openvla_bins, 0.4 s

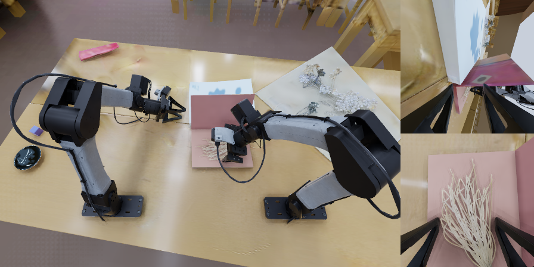R 94 58 753, -47 40 79, 1 -89 46, 97. L -80 -82 783, 93 17 33, 37 -44 -82, 53. Camera 730, -1 -46 -89

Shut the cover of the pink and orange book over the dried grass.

136 104 88 128 132 135 255 128 128 128 128 128 128 140
